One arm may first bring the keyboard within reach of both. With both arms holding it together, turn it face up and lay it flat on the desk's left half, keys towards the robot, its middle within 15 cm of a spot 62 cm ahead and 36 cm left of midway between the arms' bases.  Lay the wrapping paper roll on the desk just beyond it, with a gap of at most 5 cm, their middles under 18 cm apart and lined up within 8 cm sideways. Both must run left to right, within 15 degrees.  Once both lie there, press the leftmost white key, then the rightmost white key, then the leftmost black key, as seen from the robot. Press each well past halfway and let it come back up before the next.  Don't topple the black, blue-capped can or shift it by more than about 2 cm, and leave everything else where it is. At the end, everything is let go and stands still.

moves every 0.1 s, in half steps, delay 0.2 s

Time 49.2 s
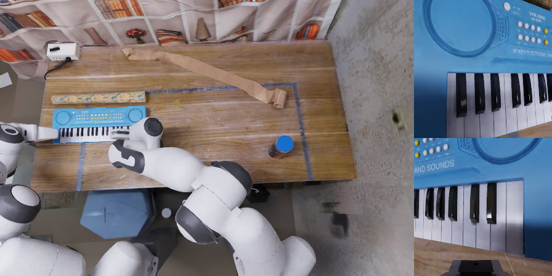C574 R415773325449585511586550506000e503663254 L334772327550585517587451495000e371662241

R496498509 L503506487492508500500
R496498509 L503506487492508500500
R496498509 L503506487492508500500
R496498509 L503506487492508500500
R496498507 L503506487492506502500
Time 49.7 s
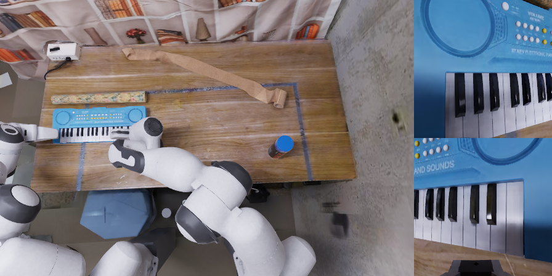C574 R415773325449586511586550507000e502663254 L334772327550585516587450494000e371662241

R497500503 L502506491494504502500
R498500501 L502504491494504502500
L502504491494504502500
L502504491
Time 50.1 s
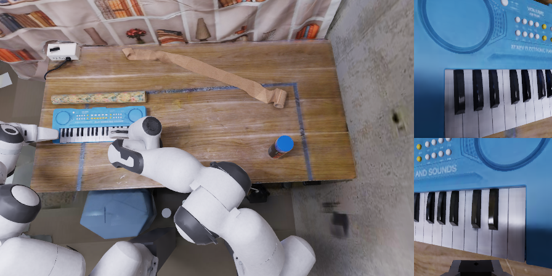C574 R415772326450586511587549508000e502664253 L334772327550585515587450494000e371662241

L502504491
L502504493
L502504493
L501502498
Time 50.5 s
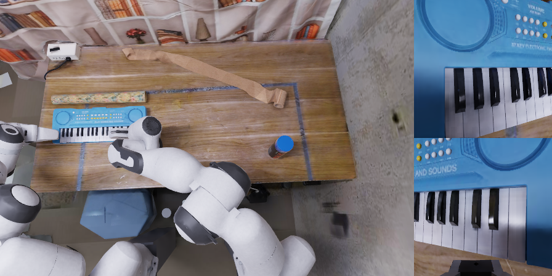C574 R415773326450586511587549508000e502664253 L334772326550586514587451493000e371662241

hold
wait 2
R501502502 L503516497498498499500
R499504504 L508530498
R499506504 L510538499498494499500
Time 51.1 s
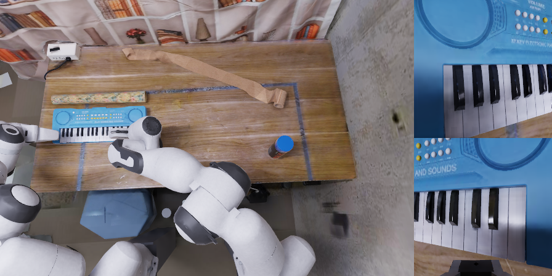C574 R415773326450586511587549508000e502664253 L335773326550586512587451492000e371663241

R499508504 L508536500
R498512507501502502500 L505532503501494502500
R498516509 L501526504501494504500
R497518511 L500522506
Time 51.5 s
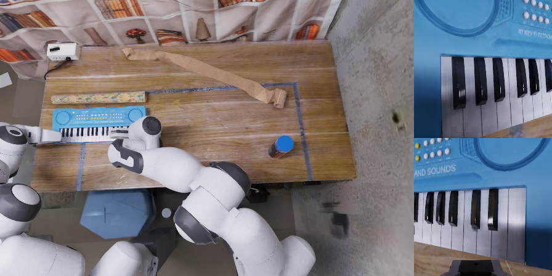C574 R415773326450586511587549508000e501664254 L336778325551585511586449493000e370664242

R498516509 L499516504
R498510509 L499514504
R500506508 L499514504
R500502506 L499516504
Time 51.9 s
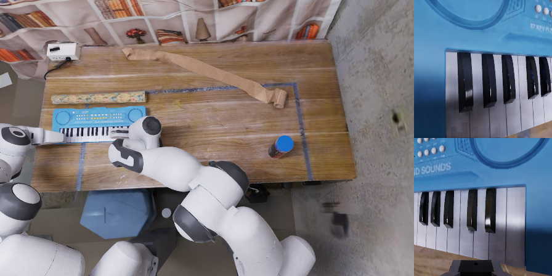C574 R415775327450586511587549507000e501666254 L336780325551585512586449494000e369666242

R500500506 L499518504
R502500506 L499516504
R502500506 L498512507
R501500504 L498508507
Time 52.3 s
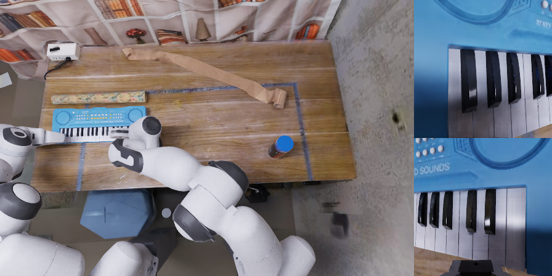C574 R414775327450586511587549507000e501666254 L336782325551585512586449494000e369667243

R501502504 L498506507
R501502504 L498504507
R501502504 L498504507
R501502504 L499504504
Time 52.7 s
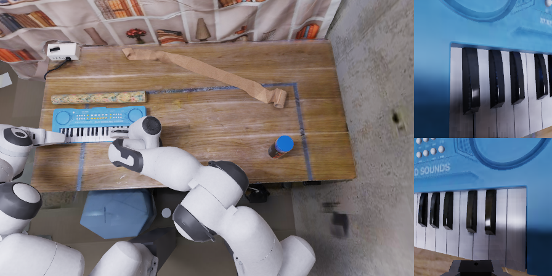C574 R414775327450586511587549507000e501666255 L336782325551585512586449494000e369667243

R501502504 L501504504
R501500504 L502504501
L502504501
L502504501
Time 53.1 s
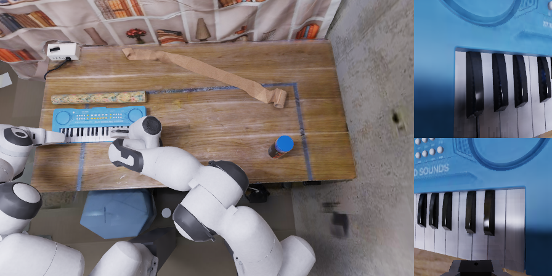C574 R415776328450586511587549507000e501666255 L336782326550586513587450494000e369667243

L502504501
L502504501
L502504501
L504504499
L504504499
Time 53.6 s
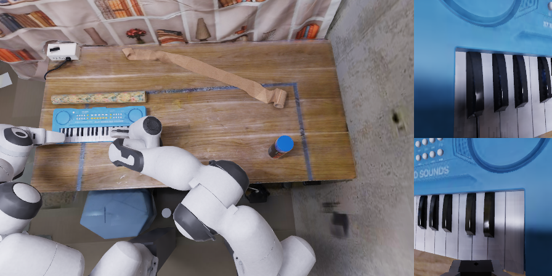C574 R415775328450586512587550507000e501666255 L336782326550586513587451494000e369667243

L503502497
L503502497
L503502495
L506486492
L511468487
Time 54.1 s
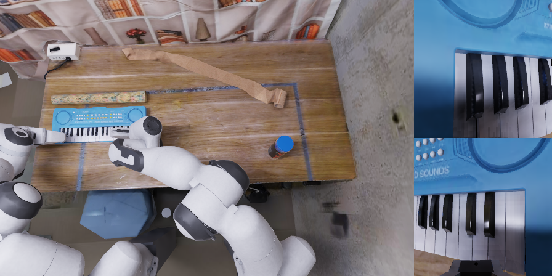C574 R414775328450586512586550507000e501666255 L336782326549586513587451495000e369667243

L509458502
L508446516
L508448516
R501516502 L506446523
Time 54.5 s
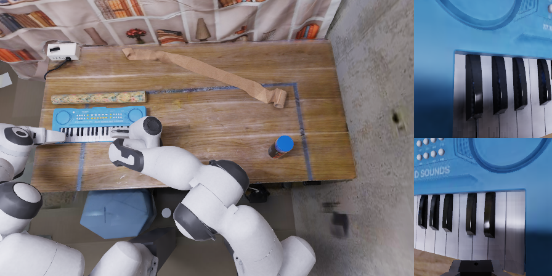C574 R414775328450586512586550507000e501667255 L336781327549586514587451495000e369667243

R502526501 L506448521
R501534502 L503450518
R499530504 L501456512497502495500
R497526505 L501464502497502495500
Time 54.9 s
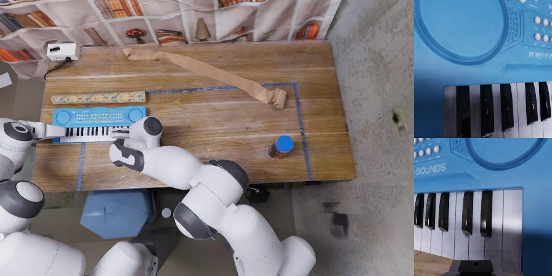C574 R415778328450586512587549507000e501668256 L336777332548587515588452495000e371666244

R495520505 L501472496497502495500
R495516503 L502478491
R497514503 L501480489
R496514501 L501480489
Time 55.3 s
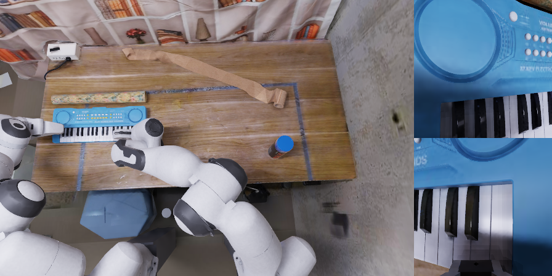C574 R415782328450586512587549507000e501670257 L336775334548586515588452495000e371666245

R496514501 L501480489
R496514501 L501480489
R496512501 L500482492
R496512501 L498484492
